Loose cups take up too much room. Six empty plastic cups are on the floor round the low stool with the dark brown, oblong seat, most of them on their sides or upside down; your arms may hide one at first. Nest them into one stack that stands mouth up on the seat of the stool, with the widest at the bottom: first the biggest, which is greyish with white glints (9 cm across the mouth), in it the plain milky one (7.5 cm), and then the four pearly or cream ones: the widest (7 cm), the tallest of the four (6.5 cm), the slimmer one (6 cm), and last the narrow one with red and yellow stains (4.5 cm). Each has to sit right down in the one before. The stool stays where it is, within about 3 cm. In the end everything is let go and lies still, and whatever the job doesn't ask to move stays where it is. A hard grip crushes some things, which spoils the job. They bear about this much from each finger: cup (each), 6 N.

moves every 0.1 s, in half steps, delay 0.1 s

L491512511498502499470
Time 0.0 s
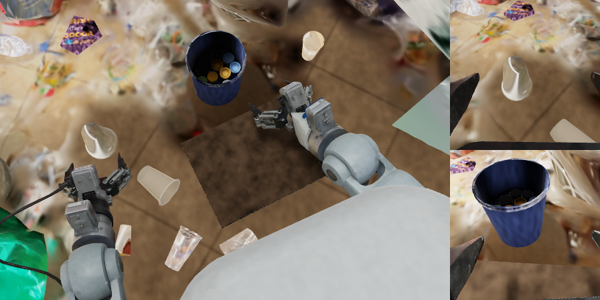C574 R525742356456558569585501553102e616686234 L431739316480555581597499524102e469690168

L481526522496504500470
L460550543491506500479
L451570559489508499494e419524571
L447574562489508499500e415520575
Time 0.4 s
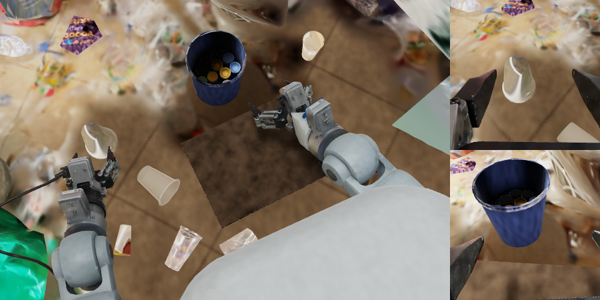C574 R525742356456558569585501553102e616686234 L426745322484558580598499521073e463693174

L451574554487508499500
L469554539490506498500
L481536522494502499500
L496520509
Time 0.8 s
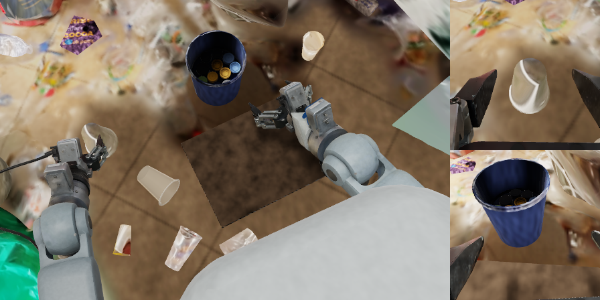C574 R525742356456558569585501553102e616686234 L418757332488563576599500516072e451696187

L499508502e489498504
Le489498499
hold
hold
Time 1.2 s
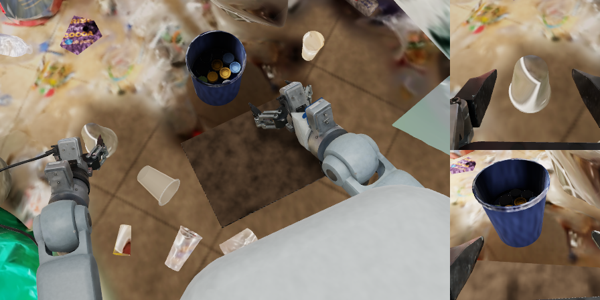C574 R525742356456558569585501553102e616686234 L418759332488564576599500516072e449696188

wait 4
L497510505
L498520510
L497540516
L497554521
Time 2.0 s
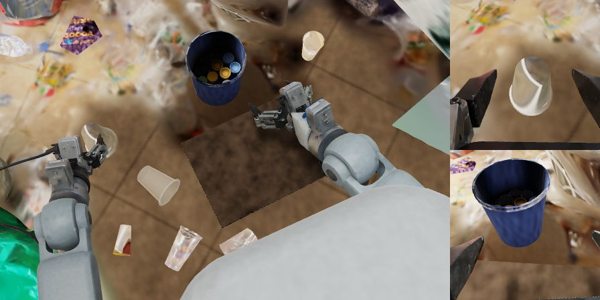C574 R525742356456558569585501553102e616686234 L417761334488564576599500516072e449696190

L496562522
L496562522
L499558522
L498554519
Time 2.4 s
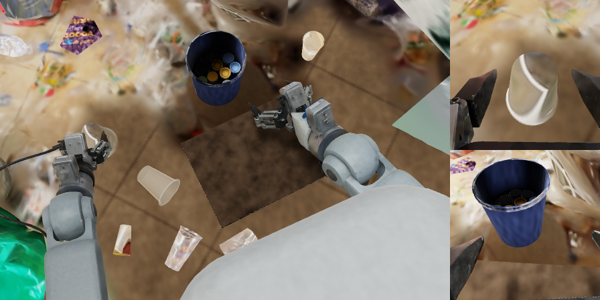C574 R525742356456558569585501553102e616686234 L416772339488564576599500516072e449698197

L499540513e490502526
L500526509e488498516
L499512502
L500504500
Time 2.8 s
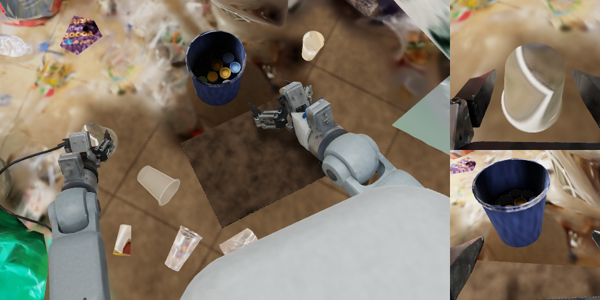C574 R525742356456558569585501553102e616686234 L416779342488564576599500516072e448698202

hold
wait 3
L500500500500500500495
L500500500500500500495
L500500500500500500494
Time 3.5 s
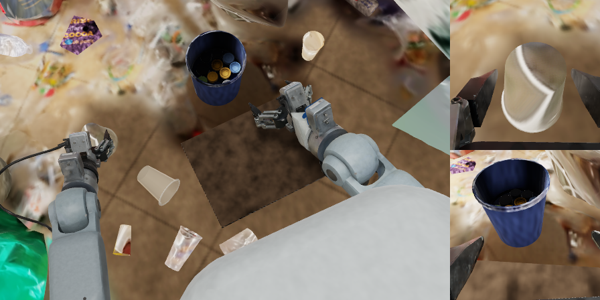C574 R525742356456558569585501553102e616686234 L416779342488564576599500516070e447698203

L500500500500500500494
L500500500500500500494
L500500500500500500494
L500500500500500500494
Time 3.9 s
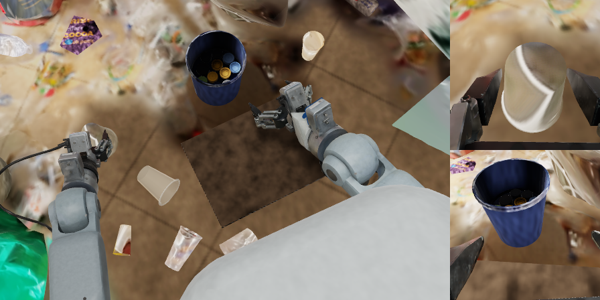C574 R525742356456558569585501553102e616686234 L416779342488564576599500516062e447698203

L500500500500500500495
hold
hold
hold
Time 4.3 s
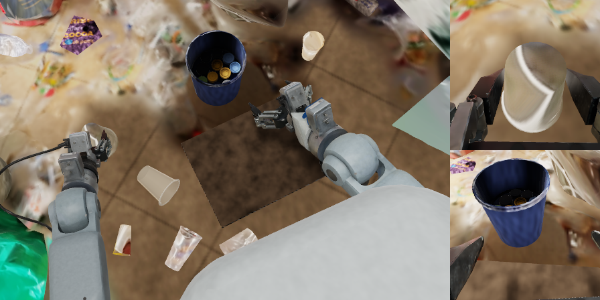C574 R525742356456558569585501553102e616686234 L416779342488564576599500516058e447698203

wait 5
L500500500500500500510
L500500500500500500510
L500500500500500500507
hold
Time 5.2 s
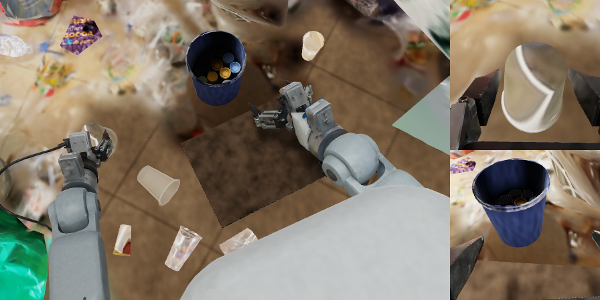C574 R525742356456558569585501553102e616686234 L416779342488564576599500516066e447698203

hold
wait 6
L500500500500500500495
L500500500500500500495
L500500500500500500494
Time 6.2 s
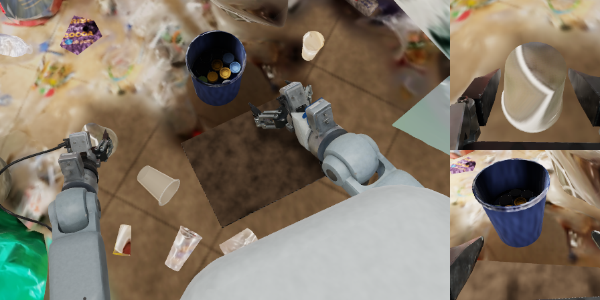C574 R525742356456558569585501553102e616686234 L416779342488564576599500516064e447698203

L500500500500500500494
L500500500500500500494
L500500500500500500495
hold
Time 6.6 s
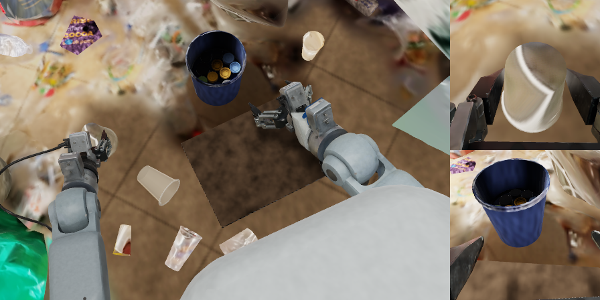C574 R525742356456558569585501553102e616686234 L416779342488564576599500516058e447698202

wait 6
R491496491499498506500 L503482499502498496500
R481494485500496513500 L505462498502496490500
R468488470498492523500 L517436492511486472500
R457486458496488533500 L528420487519476454500
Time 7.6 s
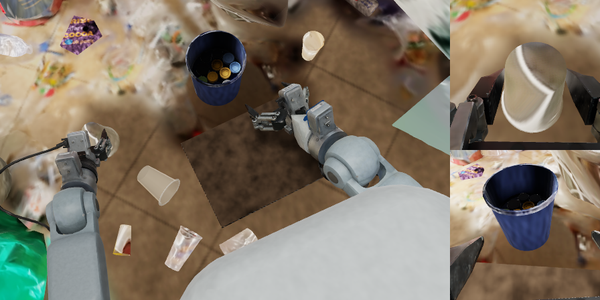C574 R522740353450554567583508555102e617685233 L417775341490564576598493519057e449699200

R459482459493484534500 L540426479519472445500
R467484463491482533500 L542432475519474445500
R470478469493480534500 L546436473519474445500e544494452
R471482467491480533500 L545444468518474442500e537490449
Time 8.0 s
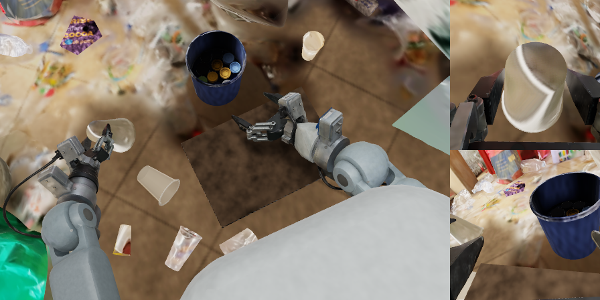C574 R512735345429541557570531564102e619683232 L426760338499555584581452533057e461700193

R475482469491480533500 L550452468517478444500
R474478470491478533500 L553454467516478441500
R477480474491478533500 L553456465516480441500e556488460
R474478475491478533500 L549456465514480440500e542482456
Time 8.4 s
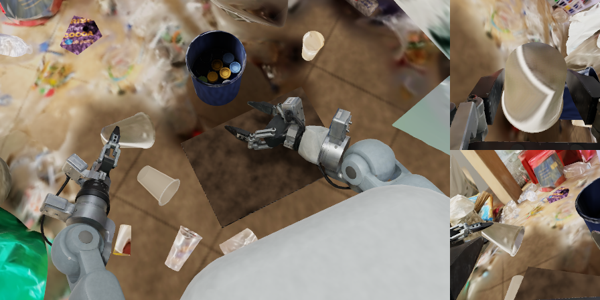C574 R505729337412523542548551571102e621683236 L438750332506543590546418535057e473698185

R472480470491478533500 L552464464512482441500
R472478470491478533500 L554462468511484439500
R470480471490478535500 L550462468509484438500e545480468
R469480472490478535500 L545460470509484438500e529476461
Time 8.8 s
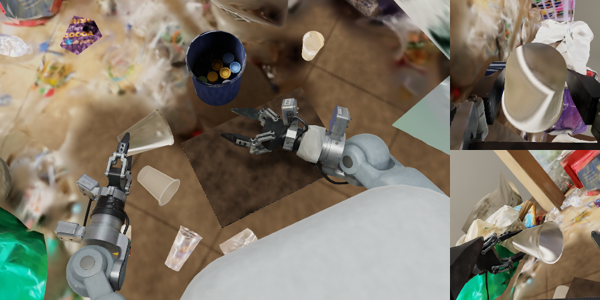C574 R499722330403501525520565574102e618687242 L449741325511530595499405530057e485695178

R472484474490480531500 L554466470506488439500
R473484477491482529500 L556464473507488437500
R480488482493486521500 L548460476505486436500e526472463
R487496490494492513500 L545462474502488437500e507470452
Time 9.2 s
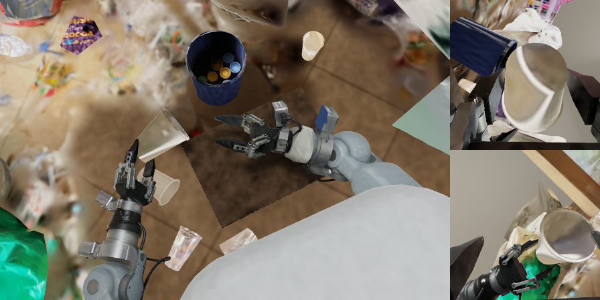C574 R494717325403480512494570571102e611692249 L459733320512519597452415523057e494690173

R495500497497498505500 L551466475502492444500
R496502498 L547466480503490446500
L533476486502492461500e486478463
L522486490501496478500e459486464
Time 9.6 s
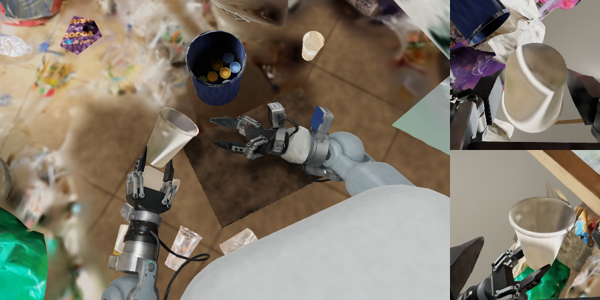C574 R493717324403476510489571569102e609693250 L468727316511512599420442516057e497685166

L513494495500500491500
L507496499
hold
hold
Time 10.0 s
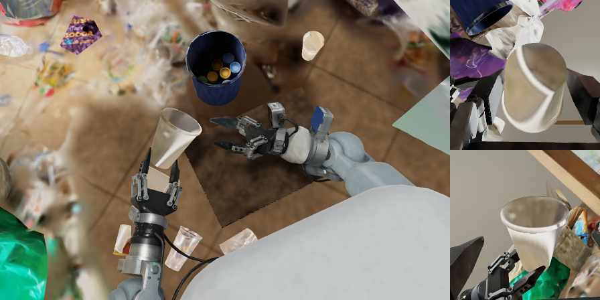C574 R493717324403476510490571569102e609693250 L470725315511511599416448515057e492683162

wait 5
R488498501
R476496500
R453492498
R435490497
R432486495
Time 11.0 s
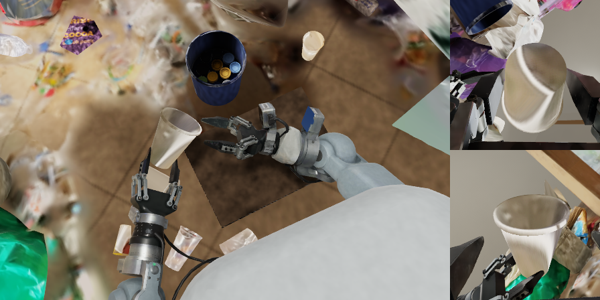C574 R486717324403476511490572569102e606695251 L470725315511511599416448515057e492683162

R437488498
R457490498e485506519
R472494498e497502521
R489498499
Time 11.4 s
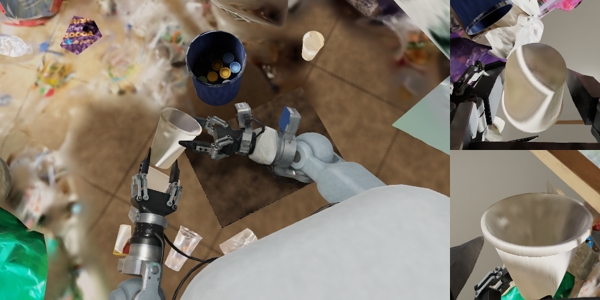C574 R475715323404476511490572569102e601697252 L470725315511511599416448515057e492683162

R497498501
hold
hold
R502500501503498499495
R500500500503498499495
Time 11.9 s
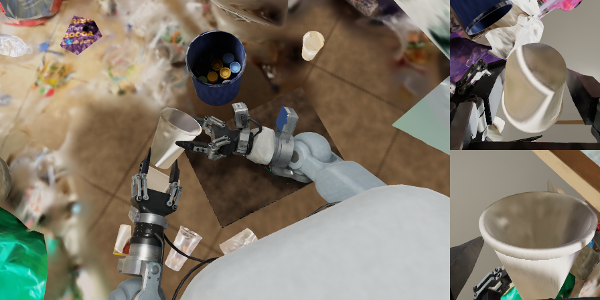C574 R474715323403476510489571569101e601697253 L470725315511511599416448515057e492683162

R500500500500500500494
R499500497500500500494
R498500499500500500494
R500498500500500500494
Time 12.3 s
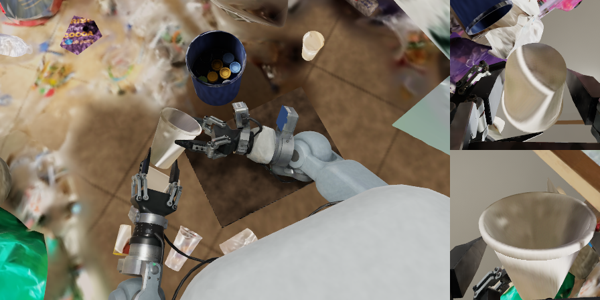C574 R474715323403476510489571570094e601697254 L470725315511511599416448515057e492683162

R500498500500500500494
R500500500500500500494
R500500500500500500494
R500500500500500500494
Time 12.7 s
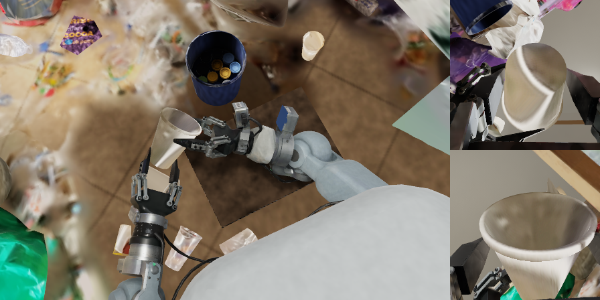C574 R474715323403476510489571570086e601697254 L470725315511511599416448515057e492683162

R500500500500500500494
hold
hold
hold
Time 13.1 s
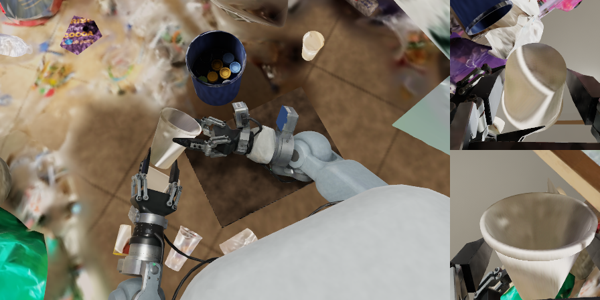C574 R474715323403476510489571570082e601697254 L470725315511511599416448515057e492683162

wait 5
L502500501500500500522
L502500501500500500522
L500500500500500500516
L500500500
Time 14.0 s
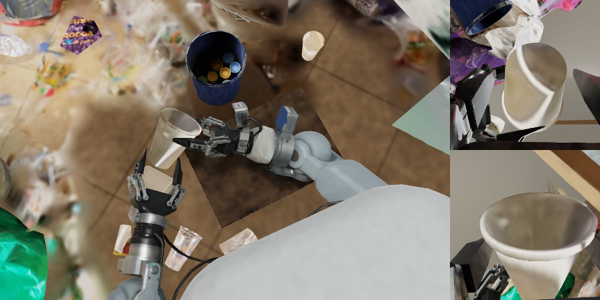C574 R474715323403476510489571570082e601697254 L470725315511511599416448515076e492683162

hold
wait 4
L500498487
L498496475
R512506497510502498500 L491496452499500502500e451466449
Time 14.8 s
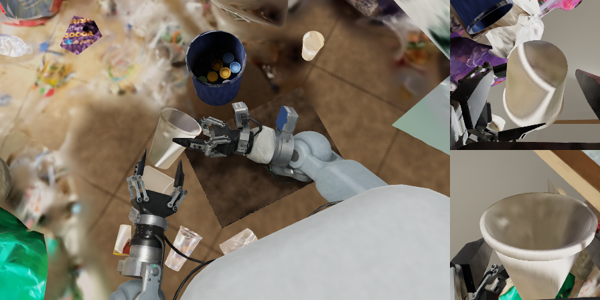C574 R474715323403476510489571570082e602697254 L470725314511511599416448515078e491682160

R528514493520504494500 L485496436497498505500e436454433
R550530488537506486500e544480496 L481522454485500513500
R563538483550510483500e553476489 L473538481478500519500
R563546483552510478500 L460536519488500516500e439516509
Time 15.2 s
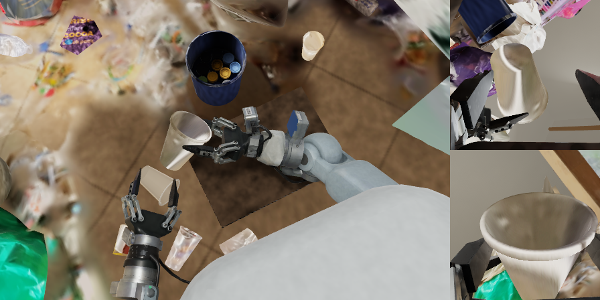C574 R481719321402480509497555583082e606695253 L466728304509519598420443518078e483676152

R556550484551510475500 L460536543497500512500e427536530
R548550491548508467500 L472536560505500504500
R542554495544504461500 L478532567509496500500
R534542502534500459500 L478526558512498488500
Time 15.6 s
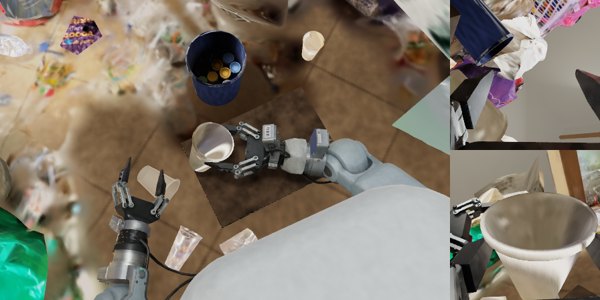C574 R492731319401499511510521597082e617689250 L459734313507520598424438518078e473682158

R527536508525498456500 L478520547512504479500e450536552
R516516508517496468500 L479520528508504484500e447520533
R508502506510496483500 L487514514504504491500
R504500502504498491500 L498508504501502494500
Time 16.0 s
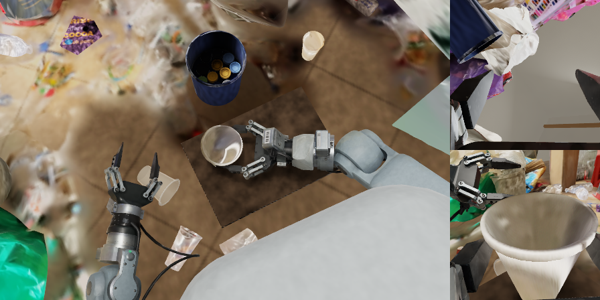C574 R497739320404524511512502599082e624683251 L455737321510512599417446515078e467689166

L499504502
hold
hold
hold
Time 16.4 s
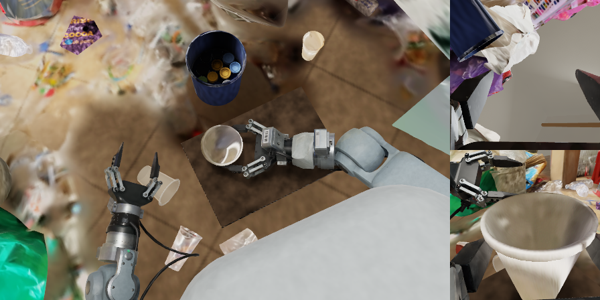C574 R497739320404526511511500599082e625683251 L455737321511511599416447515078e466689167

R501504503 L504504500503504512511
R501508503 L510504498504508524511
R501518503 L520510494509518544508
R500524500 L530510492514526561500e438494505
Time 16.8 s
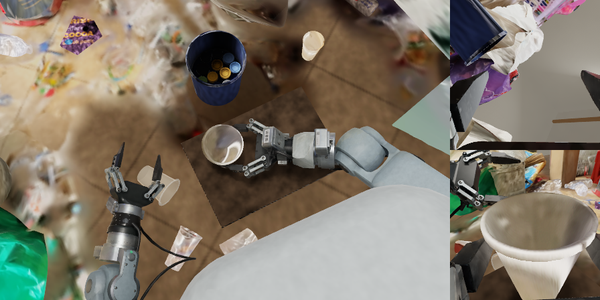C574 R498740321404526511511500599082e625683251 L457738321514510598426436518088e464689168

R497526497 L531516490515530564500e416490510
R497524497 L534516489514534561500
R499518497 L529516489516538560500
R499512497 L524514491519538559500e409484531
